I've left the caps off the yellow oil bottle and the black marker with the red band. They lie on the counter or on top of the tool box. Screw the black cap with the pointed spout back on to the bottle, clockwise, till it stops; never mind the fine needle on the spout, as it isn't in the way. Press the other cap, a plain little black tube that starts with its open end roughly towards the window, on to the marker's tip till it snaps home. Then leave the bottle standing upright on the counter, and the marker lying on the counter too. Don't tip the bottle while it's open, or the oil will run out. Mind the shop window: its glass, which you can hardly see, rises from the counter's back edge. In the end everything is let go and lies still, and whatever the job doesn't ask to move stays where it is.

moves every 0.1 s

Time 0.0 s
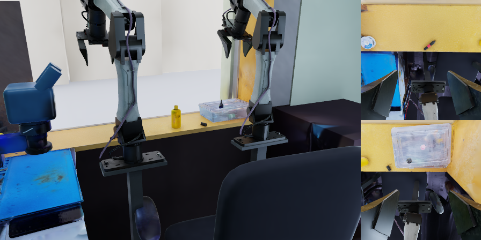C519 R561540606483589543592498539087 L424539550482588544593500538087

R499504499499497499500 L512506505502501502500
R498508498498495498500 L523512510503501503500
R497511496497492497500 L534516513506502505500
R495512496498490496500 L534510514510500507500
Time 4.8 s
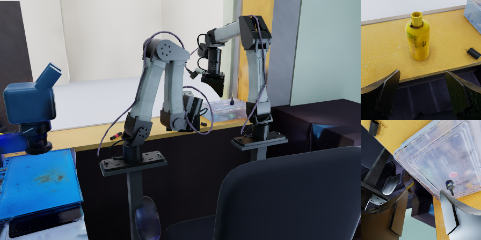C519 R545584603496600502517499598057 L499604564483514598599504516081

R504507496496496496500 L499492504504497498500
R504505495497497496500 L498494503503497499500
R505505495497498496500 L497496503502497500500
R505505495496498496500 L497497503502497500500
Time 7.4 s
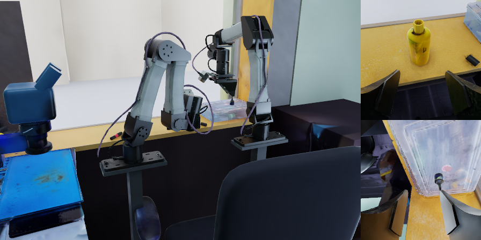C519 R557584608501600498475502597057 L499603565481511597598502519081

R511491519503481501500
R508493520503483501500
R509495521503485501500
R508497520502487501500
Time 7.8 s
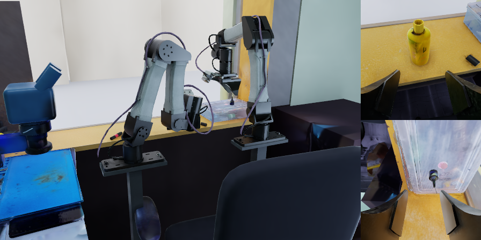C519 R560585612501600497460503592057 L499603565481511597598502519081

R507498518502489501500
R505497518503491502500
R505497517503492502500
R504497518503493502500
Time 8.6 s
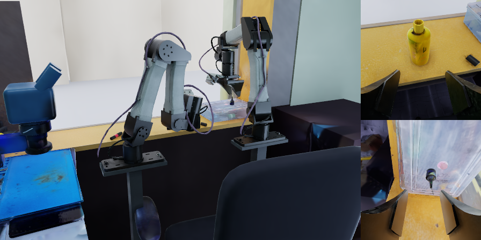C519 R563587615501600494447505584057 L499603565481511597598502519081

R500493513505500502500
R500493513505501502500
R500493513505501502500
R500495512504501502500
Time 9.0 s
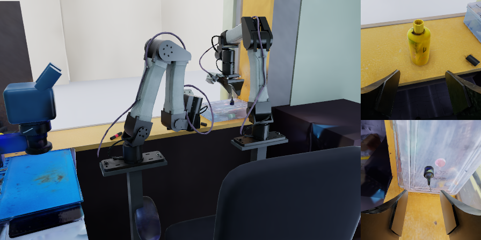C519 R563586616501600496447503585057 L499603565481511597598502519081

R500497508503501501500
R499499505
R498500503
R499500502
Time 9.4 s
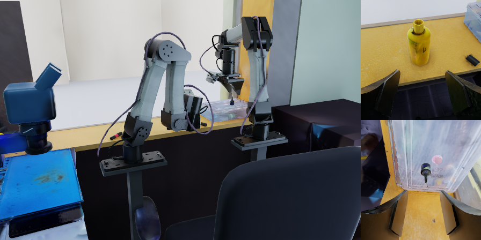C519 R563585618500600498447502585057 L499603565481511597598502519081

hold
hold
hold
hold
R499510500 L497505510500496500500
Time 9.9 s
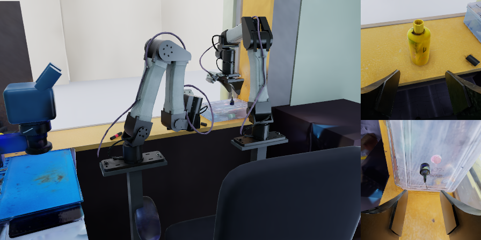C519 R563585618500600499447501585057 L499603565481511597598502519081

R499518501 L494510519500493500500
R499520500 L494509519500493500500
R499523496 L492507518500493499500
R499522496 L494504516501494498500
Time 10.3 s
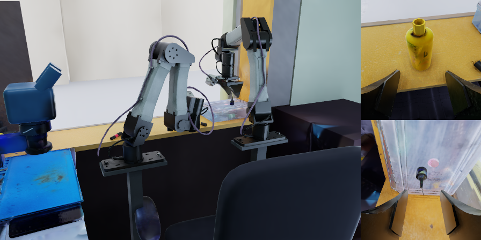C519 R563589619500600500447500585057 L498606571474512596597503526081

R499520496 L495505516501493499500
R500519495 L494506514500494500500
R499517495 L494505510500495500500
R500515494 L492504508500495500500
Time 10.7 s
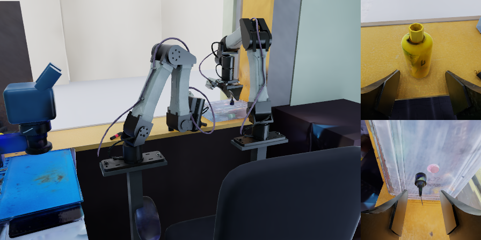C519 R563593620500600500447499585057 L498607575470511595595502530081

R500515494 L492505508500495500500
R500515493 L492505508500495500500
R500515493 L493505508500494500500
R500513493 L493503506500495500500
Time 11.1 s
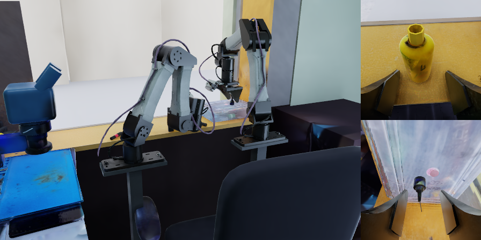C519 R562595620500600501447499585057 L497609578467512594595502533081

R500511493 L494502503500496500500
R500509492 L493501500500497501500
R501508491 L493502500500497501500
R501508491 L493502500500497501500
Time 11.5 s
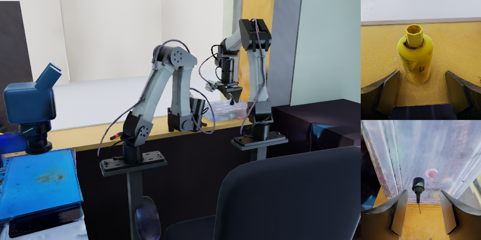C519 R562596620500600501447499585057 L497609578467512594594502533081

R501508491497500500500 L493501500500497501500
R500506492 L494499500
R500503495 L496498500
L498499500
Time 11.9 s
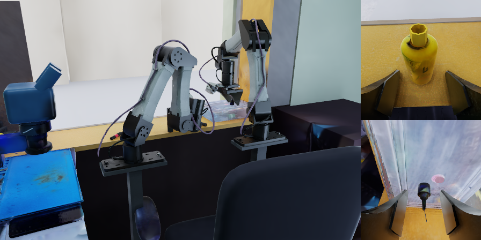C519 R563598618500600498447501585057 L496609578465512593594503535080

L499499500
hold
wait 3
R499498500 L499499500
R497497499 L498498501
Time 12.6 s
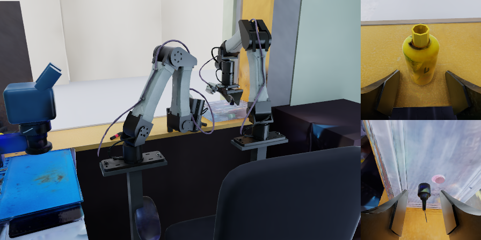C519 R563598618500600498447501585057 L495609578464511593593503536080

R498497499500500500460 L499498501500500499460
R498498499500500500460 L499498500500500499460
R498497500500500500460 L501498500500501500460
R498497499500499500480 L501498499500501500460
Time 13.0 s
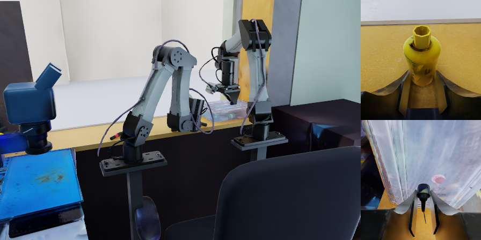C519 R563598618500600498448501585020 L495609579464511592593503536042

R498497500500499500480 L501498499500501500460
R498498499500499500480 L501498500500501500460
R498498499
R496489497 L501498499
R494480496 L501497499
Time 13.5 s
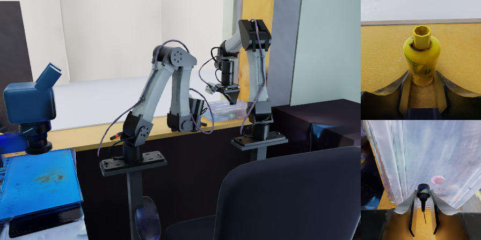C519 R562598618500600498447502585020 L495609579464511592593503536041

R484474488501500501490 L501497499
R475471481 L501496498
R472473475 L501496497
R470477472500502502490 L502497497
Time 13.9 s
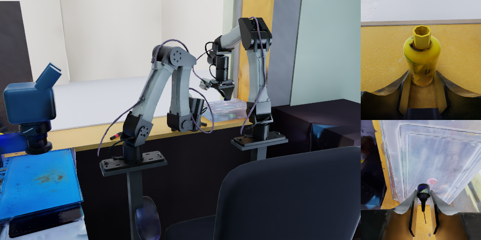C519 R554591613500600501445499583020 L495609578464511592593503536041

R471480472499503502490 L502499496
R469480472499503502490 L501500496
R477484478499503502490 L501499496
R475484479499504502490 L501499496
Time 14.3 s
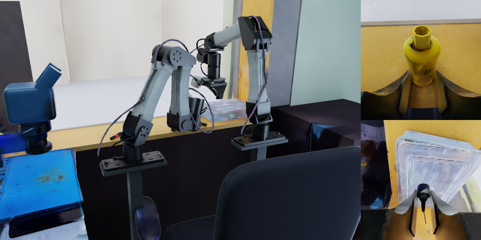C519 R544588606499600500444499583020 L495609578464512592593503536041

R473484479499504502490 L502499495501500500490
R466482477499503502490 L502499495
R473485481499502502490 L502499495
R474488482498503501490 L501499496
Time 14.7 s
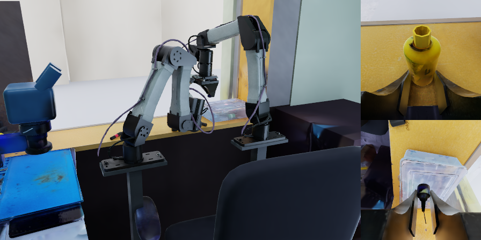C519 R534584601497600502443497582020 L495609578465512593593503535041

R473491481498503500490 L501499496
R465491479497502499490 L502499496
R472496483497502498490 L502499496
R474500482496503497490 L501499497
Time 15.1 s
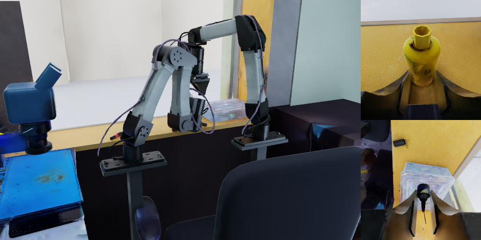C519 R523581596495600502442495581020 L496609577465511593594503535041

R475501479496503497490 L501499497
R468499476497501497490 L501499498
R475499481497501497490 L501499498
R476500481498502497490 L501499498
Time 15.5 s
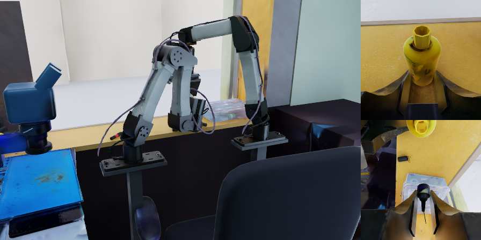C519 R512580588496600501441497581020 L496609577464511593593504536041

R476501479498502496490 L500499498
R471502476498501496490 L499499498
R479502482498501496490
R485504486499502495490
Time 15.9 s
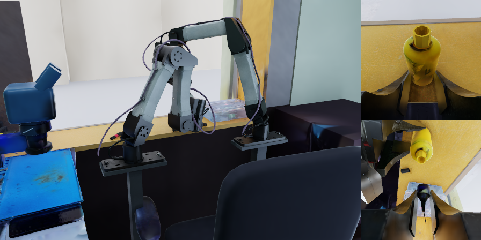C519 R503580581496600500439498580020 L496609577463511592593504536041

R489504488499502495490 L499500498
R487504488499502496490 L499500498500500498490
R487505488500500496490
R491504491500501496490
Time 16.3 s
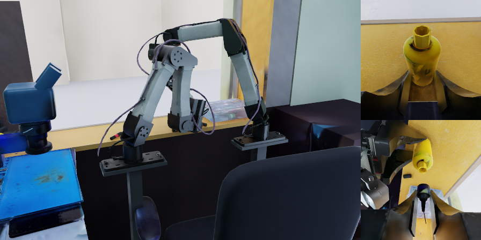C519 R498580577497600499439499580020 L496609576463511592593503536041

R495504496500501496490
R498506499500502496490 L499499500
R499508500500501496490
R499511499500501497490
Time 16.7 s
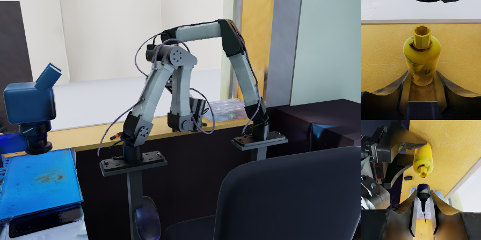C519 R497581576498600499440499580020 L496608576464511592593501537041

R498512499500500497490 L500502500
R498514499500500497490 L500502500
R498514500500500497490
R498514501500501497490
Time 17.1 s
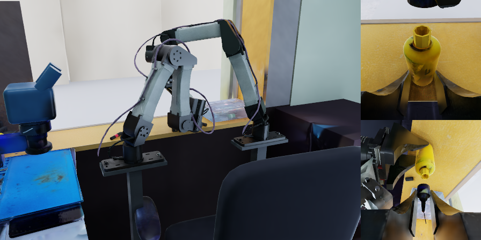C519 R497581575499600499440500580020 L495609576463511592593502537041

R497513502
R498512503
R497511503
R498511503
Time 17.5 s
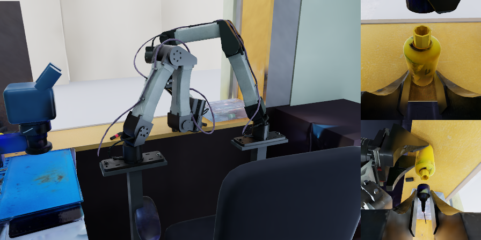C519 R496583575500600499440501580020 L495609576463511592593502537041

R498510502
R499506502
R499501502
hold
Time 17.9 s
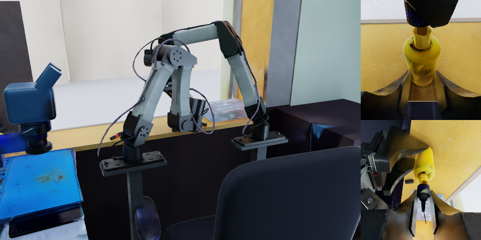C519 R496585575501600498441502580020 L495609576463511592593502537041

hold
hold
hold
R501502500
R503504499
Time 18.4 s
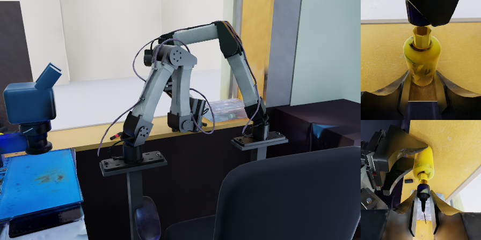C519 R496585575501600499441501580020 L495609576463511592593502537041

R503509499
R502511499
R499509500
R501506500
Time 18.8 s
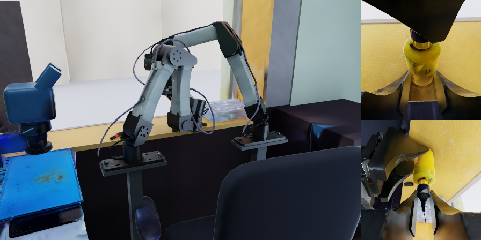C519 R497589575502600499441502580020 L496609576464512593593502536041

R501505499
R501506499
R501507499
R501507499
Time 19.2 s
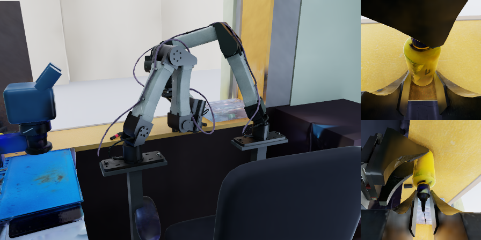C519 R497591575502600499440501580020 L496609576464512593593503536041

R501505499500520501490
R501505499500541501490
R501505499499558501490
R500505498498567500490
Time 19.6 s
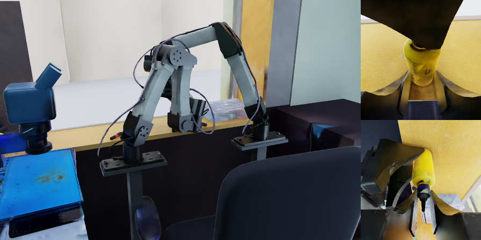C519 R497591575501600502471498596020 L496609576464512593593503536041

R500505498497572500490
R500504499497573501490
R500503499497574501490
R500502499498575501490
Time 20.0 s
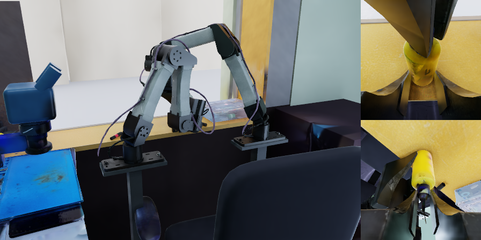C519 R497592575501600501538498592020 L496609576464512593593503536041

R500502499498575501490
R499502499498576501490
R500502500498576501490
R500501500498576501490
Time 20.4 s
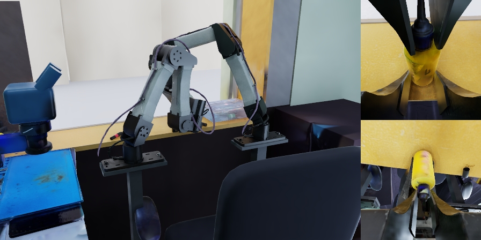C519 R496592575501600501589499546020 L496609576465512593594502535041

R500501500498577501490
R500501500498577501490
R500500500500500500490 L498499500
R500500500500500500490 L498499500
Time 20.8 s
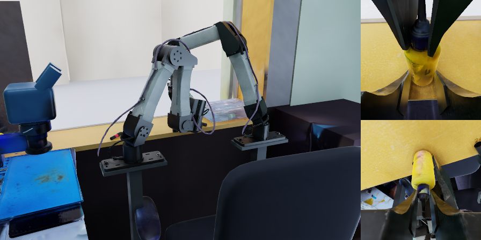C519 R496592574501600501600499502020 L496609576465512593594502535041

R500500501500494500490
R502501502
R502501502
R502502502500508500490
R502503502500516500490
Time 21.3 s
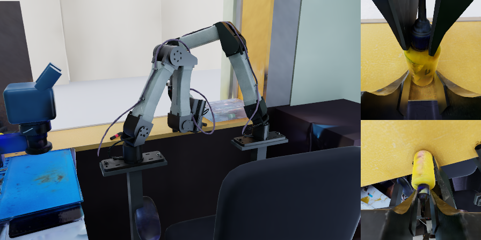C519 R496592574501600501600499503020 L496609576464512593593502536041

R502503502500523500490
R502502501500528500490
R502502501500524500490
R502502501499518500490
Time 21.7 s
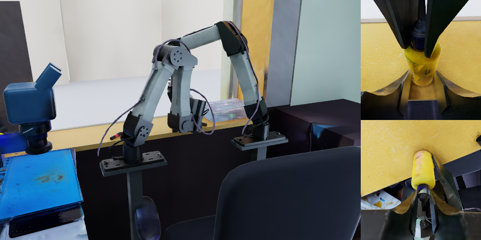C519 R496592574501600502599499487020 L496609576464512593593502536041

R502502501499512500490
R502501501499509500490
R502501501499508500490
R502501501499508500490
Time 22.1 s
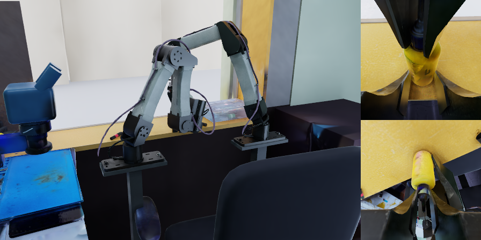C519 R496592574501600502599499484020 L496609576464512593593502536041

R502502501499507500490
R502501501499507500490
R502501501499507501521 L501499500500500500537
R502501501499507500521 L500499500500500500537
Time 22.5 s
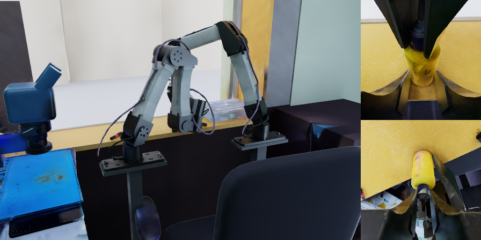C519 R496592574502600501598498482030 L496609576464511593593501536059

R502501501499506501518 L500499500500500500534
R501498502500503501500 L500504499498501502500
R501497502 L500505499497502503500
R501497501 L500505499497502503500
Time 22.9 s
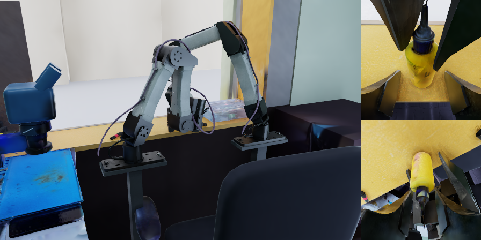C519 R496593574502600501597498477040 L496608576463510592593500537077

R501497501 L500505499497502502500
R501489500 L504501490497502502500
R501481499 L508497481497502502500
R500468493503495504500 L507492470495508501500
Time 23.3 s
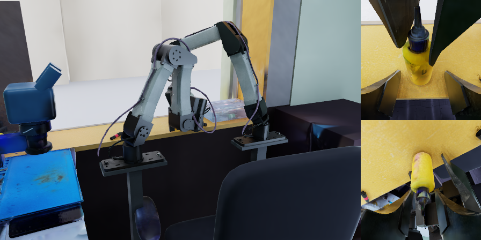C519 R496593574502600501597499477040 L498606574466511593594501534077

R500455487505493506500 L504492461493513501500
R501459486504493506500 L496499469493510502500
R501457482506490506500 L496506476492513502500
R501458476507487506500 L498511478490517503500
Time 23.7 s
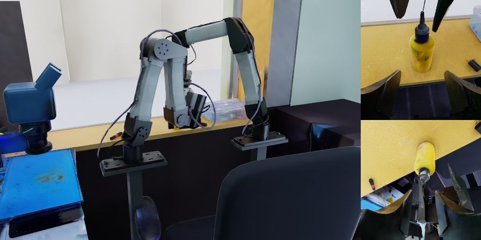C519 R496582572494600505598507479040 L498602566476514596597502524077

R502464477507487505500 L497511479490516503500
R506463482510486507500 L499506480490520502500
R510464488512485507500 L499506479489523503500
R517470495515484507500 L489507479487524505500
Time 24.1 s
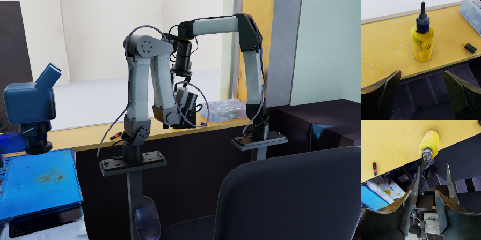C519 R497572567484598512598518490040 L497601560493521598600502506077

R521478499516482506500 L484506484486523506500
R523488509518482506500 L478507489486520507500
R521491517519481507500 L476511489484519510500
R519497524521481507500 L472516490483518512500
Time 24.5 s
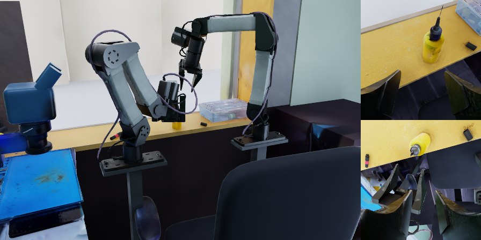C519 R507569567477595521597522507040 L488595560505526597600501494077

R518500529522482507500 L469518490481518513500
R514505527523482507508 L467520491481517513470
R510507526523482506508 L470516493481517511470
R502502521519485506506 L487511495485516507481
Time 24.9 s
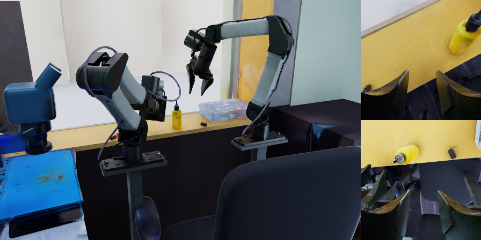C519 R516574572470590531594523523047 L472597560505539592599510490048

R498501521519486506500 L489502500488516505500
R497503520520486506500 L486497503490515504500
R499505518518487505500 L481493506492512503500
R499505518519488505500 L479492507493512503500
